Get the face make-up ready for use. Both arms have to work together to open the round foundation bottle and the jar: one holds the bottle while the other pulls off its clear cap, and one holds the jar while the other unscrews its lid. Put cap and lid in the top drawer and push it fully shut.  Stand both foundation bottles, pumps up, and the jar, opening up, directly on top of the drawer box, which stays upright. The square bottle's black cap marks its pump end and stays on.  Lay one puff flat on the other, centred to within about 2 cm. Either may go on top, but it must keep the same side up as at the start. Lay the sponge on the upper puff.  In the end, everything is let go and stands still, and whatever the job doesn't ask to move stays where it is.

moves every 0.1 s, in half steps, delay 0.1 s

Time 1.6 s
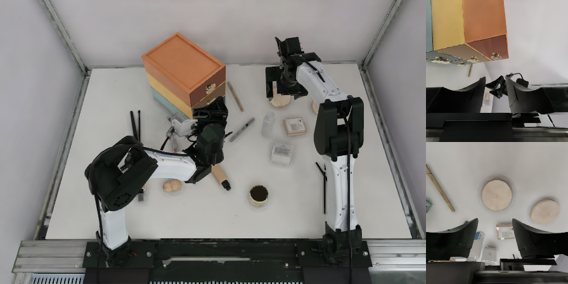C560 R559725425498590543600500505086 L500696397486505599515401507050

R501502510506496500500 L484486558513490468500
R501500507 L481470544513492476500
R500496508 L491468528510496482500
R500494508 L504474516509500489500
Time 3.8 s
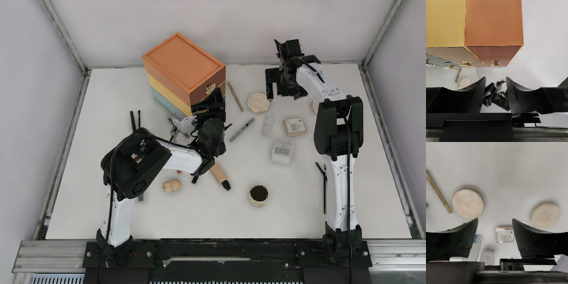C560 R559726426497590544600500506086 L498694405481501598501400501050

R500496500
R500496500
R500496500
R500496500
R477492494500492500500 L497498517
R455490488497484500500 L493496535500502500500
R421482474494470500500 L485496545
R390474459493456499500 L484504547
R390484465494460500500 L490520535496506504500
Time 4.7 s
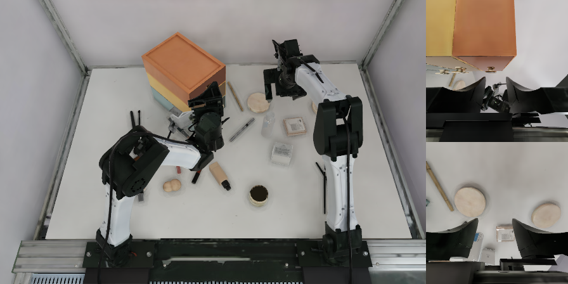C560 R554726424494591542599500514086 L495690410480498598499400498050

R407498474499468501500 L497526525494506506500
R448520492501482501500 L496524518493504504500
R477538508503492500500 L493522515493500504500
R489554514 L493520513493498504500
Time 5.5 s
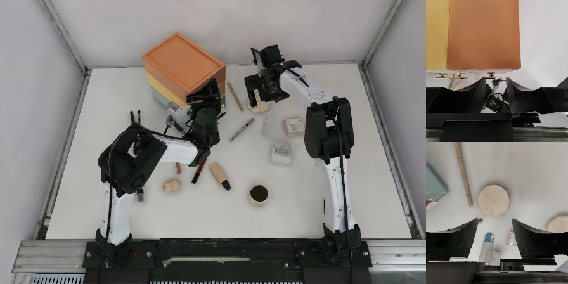C560 R542729423487589544596501527086 L493692413482500598501400500050

R487562530492498497500 L506512500
R486546534494498497500 L511508497500502500463
R487534527494498497500 L509504497500502500463
R490536515492498497500 L507498496501502499474
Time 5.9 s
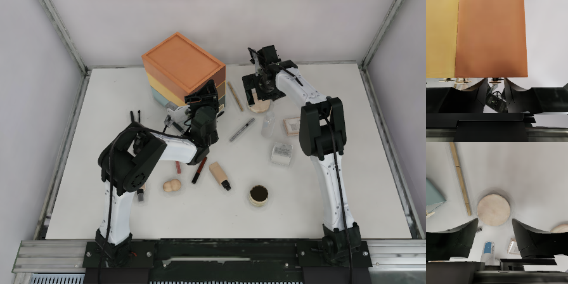C560 R540731429487588545596501527086 L493694414482501598502400502028

R491544511489498497500 L506498497501500499486
R494550506487498496500 L503498497501500499486
R494554503487498496500 L501498499501500499486
R496552496487498496500 L513496482501498499490
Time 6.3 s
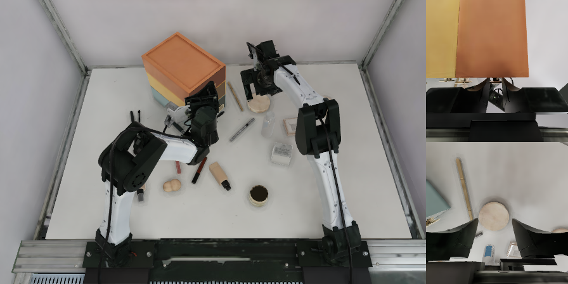C560 R539731433487588546596501527086 L493694414482501598502400501028

R497550494487498496500 L523496463500496500490
R496546493487498496500 L545496434500492500490
R496546493489498497500 L557496413500490500490
R499548490489498497500 L567496403500490500490
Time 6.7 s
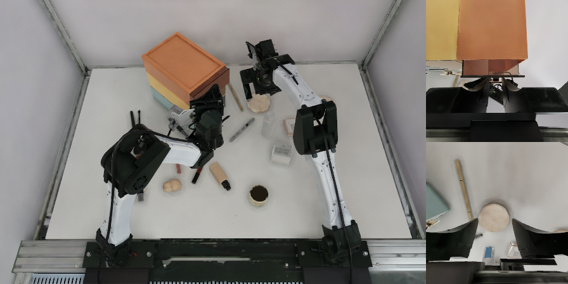C560 R539731434487588545596501527086 L502694405482501598501400501028

R499548487489498497500 L569496402500492500490
R499548487489498497500 L565496412500492500490
R497544489490498496500 L562496420500492500490
R497532491493498499500 L553496437500494500490
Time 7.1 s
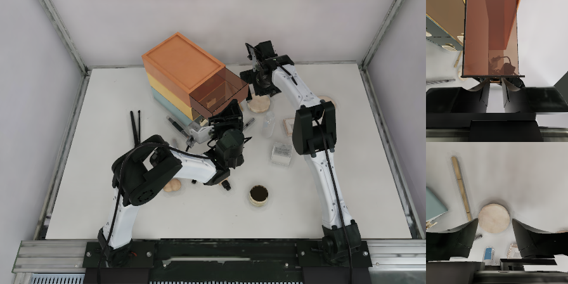C560 R539736433488590542596501527086 L514694392483501598501400501028

R496510496 L546496452500496500490
R496494501503498500482 L534496469500498500490
R494488506503498500482 L527496482
R496488504503498500487 L516496490
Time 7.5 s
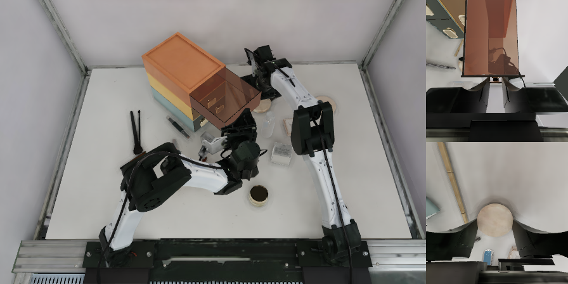C560 R539739432488591539596500528074 L521694386482501598501400501028

R494488506504500501494 L510496493
R496496501501500501494 L504496496500502500523
R496498499500500500494 L503496497500502500523
R501470493500498500504 L503496497500502500520
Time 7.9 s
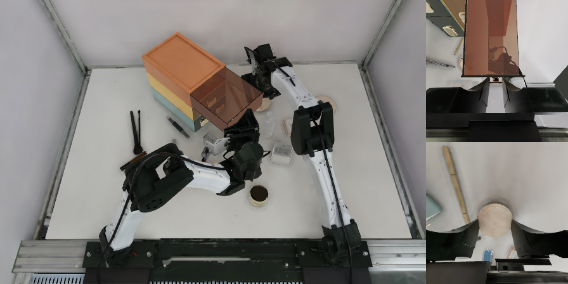C560 R539737432488591540596500528074 L522694386481501598501400501048

R506444489 L504496496
R527404485503496500500 L492494486
R544362485508496503500 L479494473
R588366490510500504500 L459490453501502499500
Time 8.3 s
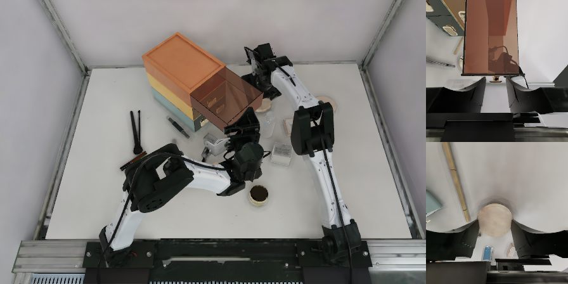C560 R540731430487592538595500531074 L521696384483501598502400501049

R626380491510504504500 L438484437
R668412495511510503500 L440482427496508513500
R688444498513514499500 L447492426487516532500
R683462483513512499500 L441504417478530552500
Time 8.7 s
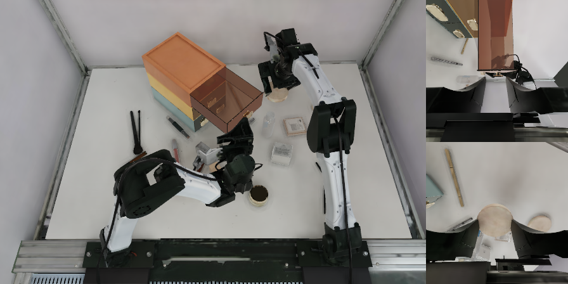C560 R560719428488590541597501526074 L516694374487502599506400503049

R670458473513508499500 L434518407471540570500
R657450458516508499500 L420540404465548579500
R649444452516506499500 L412558404462552582500
R622462450511506500500 L399586417458550586500
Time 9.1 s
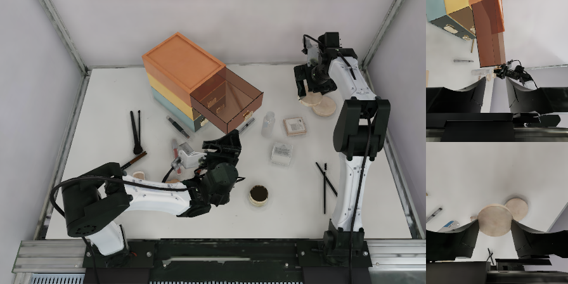C560 R589717419493590542598500518074 L504691359509515599534407511049

R599482459507506499500 L389610424454550590500
R564512477500504500500 L380618432451548593500
R538534488496502501500 L368620436448546593500
R514524500 L359608436447546589500
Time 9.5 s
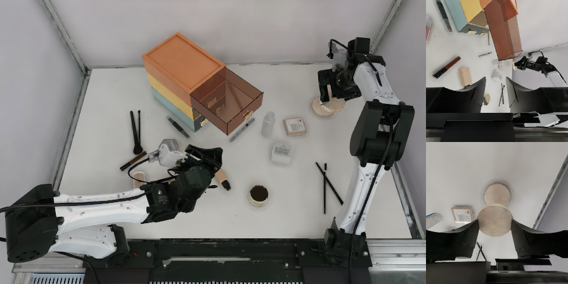C560 R599718415495590542599499514074 L491697351521535591561422515049

R510522502 L356596431443546584500
R510522499 L351584422441546580500
R510522499 L350570415438544574500
R509520497 L352554412437540567500
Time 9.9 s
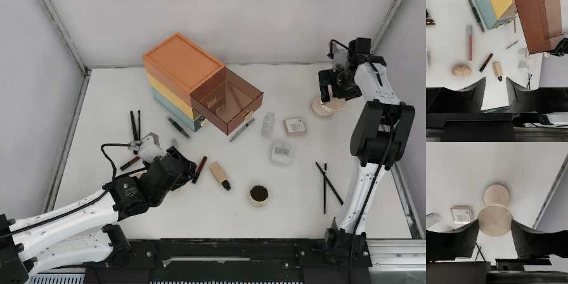C560 R599718415494590543599499515074 L470705344519562576585451519049

R509522497 L352548412433536563500
R506518497 L359550422432528559500
R506514497 L366548432427524554500
R506506497 L392544449437520542500
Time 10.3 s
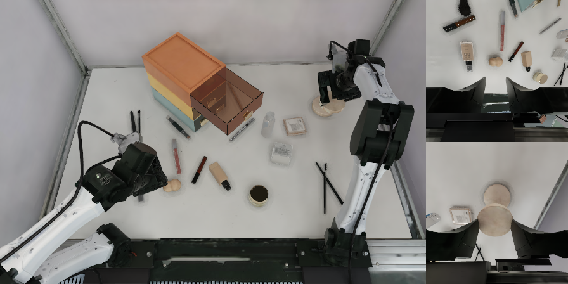C560 R600720415493591542599500515074 L447710336503587550596483523049

R504500499 L413546465447516532500
L444544474464514521500
L463540485480512514500
L479528490491510508500
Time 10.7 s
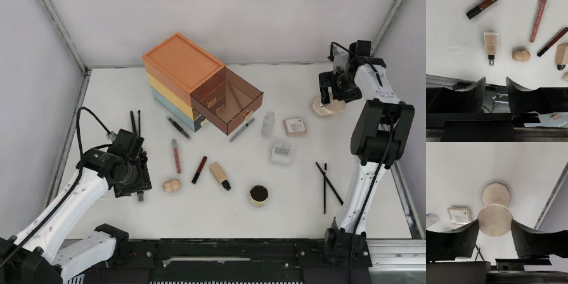C560 R600721415493591542599501515074 L439715334496594533598497522049

L485524490494506506500
L489520491496504504500
L490516493
L490516493
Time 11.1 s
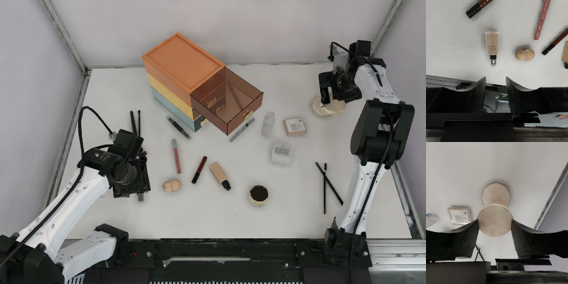C560 R600721415493591542599501515074 L439716334495595532598499519049

L490516493
L492514494
L494506497
hold
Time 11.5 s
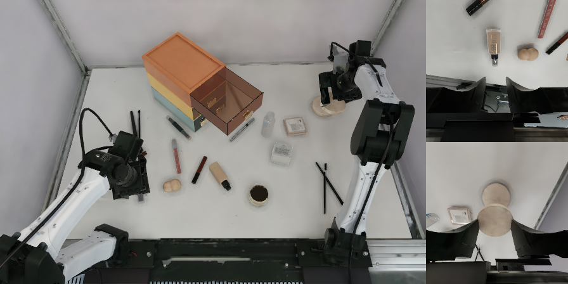C560 R600721415493591542599501515074 L438718333494595530598500519049

hold
hold
R497506517 L499516504
R497514534 L499532507
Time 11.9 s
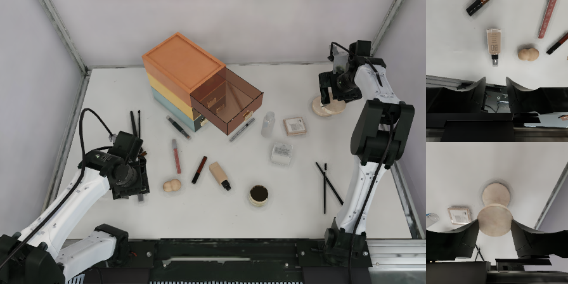C560 R600721415493591542599501515074 L437718333494595531598500519049

R495528555 L496554510
R495536566 L497568514500498500500
R490542552 L498568518
R485542537 L501564521
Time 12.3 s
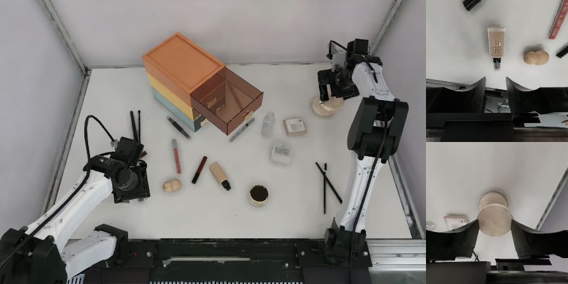C560 R601727423493590542599500515074 L436728332492596527598502520049

R484538521 L504546524509500497500
R488532520 L505536523509500497500
R491522520 L507524521507500496500
R491520517 L505518517
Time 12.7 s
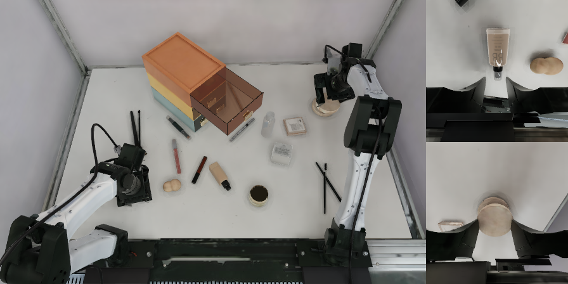C560 R601732425493591542599501516074 L436735334493595530598501520049

R490520510 L504512513
R490518507 L504506507
R490514507 L503502506
R489514506
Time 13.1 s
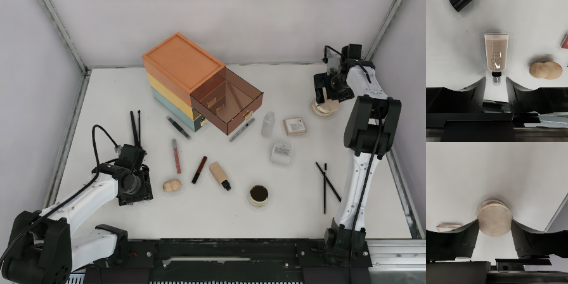C560 R601733425493590543599500516074 L436736335494595531598500520049

R489514503
R489514503
R490514501497502500514
R494510500497502500512
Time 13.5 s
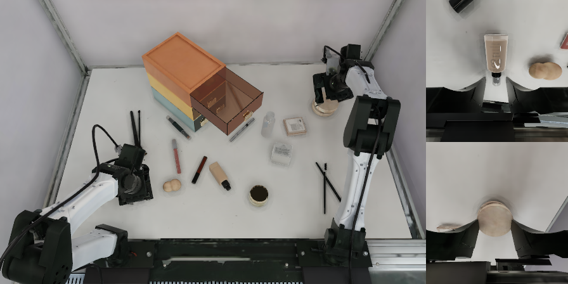C560 R599734426492590542599501516075 L436736335494595531598500520049

R500504500499502499509
R504496501
R504494501
R504494501
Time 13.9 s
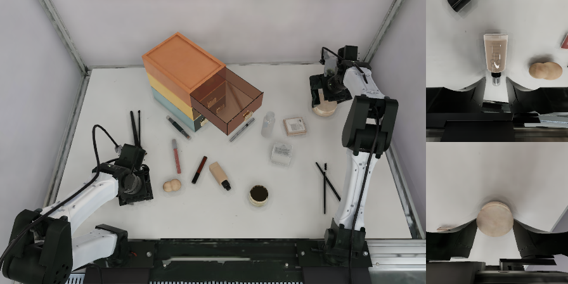C560 R599735426493591541599501515084 L436737335494595530598500520049

R504494501 L500500500501500501460
R503494503 L500500500501500501460
R503494503 L500500500501500501470
R501496501 L500500500501500501488
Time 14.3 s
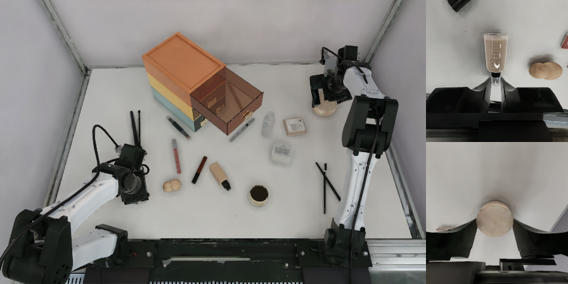C560 R599735426493591541599501515084 L436737335494595530598500520021

R501494501 L500500500501500501488
R503494503 L500500500501500501488
R503488489 L499500501
R505480473 L499498501
R506464443
R511440417 L499496501
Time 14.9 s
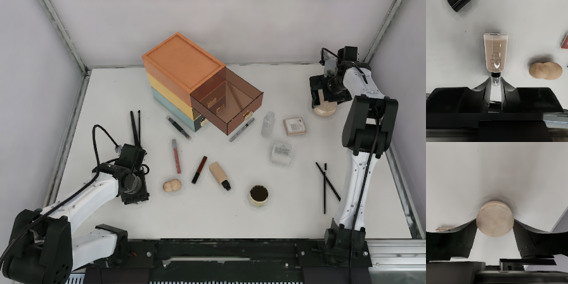C560 R599737422493592538599502515084 L436737335494595530598500520021

R509406427511494497477 L499468499
R509384452521488493477 L499440499
R483374466535472488483 L499396493
R454378461541458485500 L500364494501500499490
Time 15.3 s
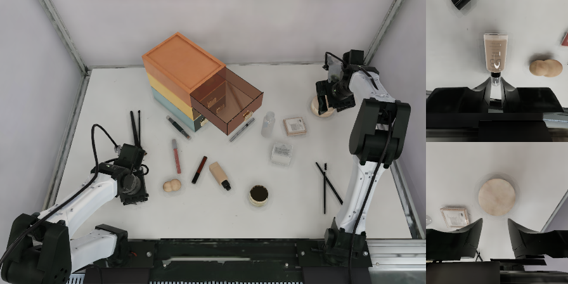C560 R599724412494591542598498517062 L436731335494595531598500520021

R424384443548444478500 L514376497502502490490
R397378444558432474500 L526406495497504483490
R385388442564424468500 L562446506496512465490
R386400444565424467500 L596462526498518446490
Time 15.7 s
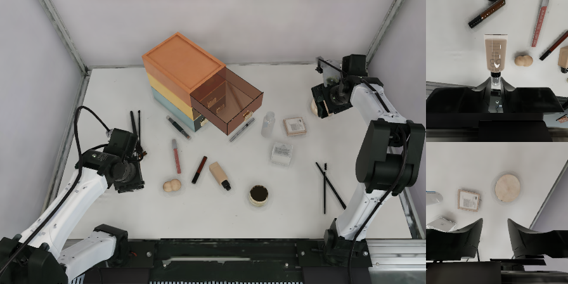C560 R586710399491582557590482540062 L438715337499593536598494518021

R393424448568428464500 L630464538498526426490
R396442448567430462500 L652456547499532414490
R396456451568434461500 L661440544500536405490
R396456457573438460500 L658426541501538401490
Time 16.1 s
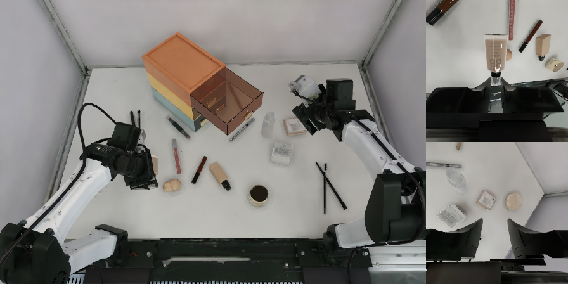C560 R569702387479566572566456560062 L454715340531591528594466509021

R394456455578442463500 L647412533501540398490
R393454454581446465500 L636400524500542397490
R390452448585446473500 L619392515500544400490
R386446444588448478500 L605384510501546401490
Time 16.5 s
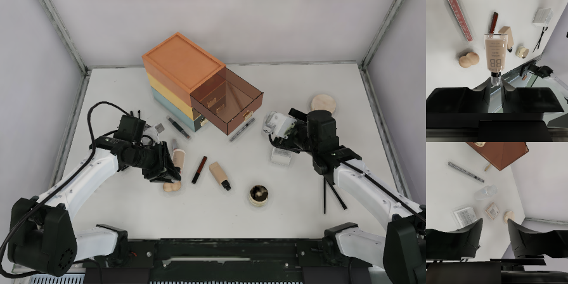C560 R549702374460544580534426558062 L473709343571569514570429498021

R382450437586446485500 L578404502497538414490
R376450431585444490500 L555424496492532426490
R375450427579440498500 L535446490488524442490
R374450420575438502500 L523462486486520452490
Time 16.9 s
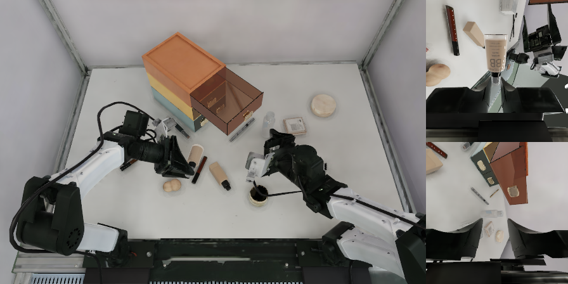C560 R531702363439526575513410542062 L480705343586550503550414496021

R378456418566438505500 L514468486489516463490
R379458411564436508500 L509470486493512470490
R385460428552444510500 L506470489496510476490
R390462442544452510500 L506470492499508479490
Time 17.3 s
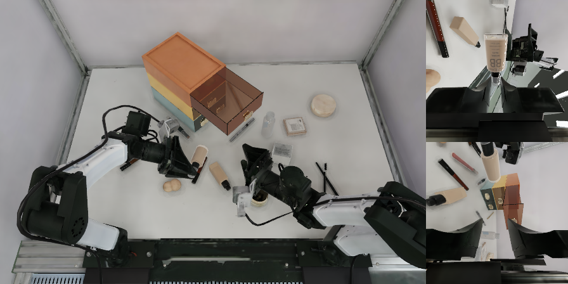C560 R512705352419514557500403524062 L482704342590543498543410498021

R407460468531468512500 L504470493497508480490
R417452489525478514500 L503472494497506480490
R448450498520488514500 L501474493497506483490
R473462495514492511500 L503480494499506484490
